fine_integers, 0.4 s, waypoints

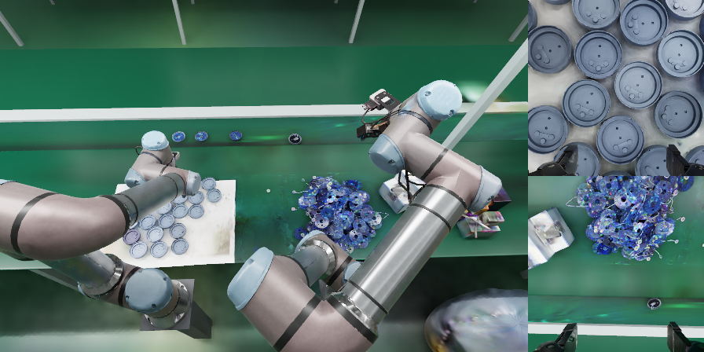R 369 -368 434, 50 -3 -87, 0 100 -3, 88. L 419 323 65, 0 0 -100, 57 82 0, 87. Camera -198 -4 1062, 56 -3 -83, -3 -100 1
36933,-36815,43363,-103,26227,-389,8758,41887,32254,6460,-9468,-29952,-67,8710

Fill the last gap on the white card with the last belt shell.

36933,-36814,43367,-104,26226,-390,8760,41950,32149,8077,-9474,-29964,-66,8737
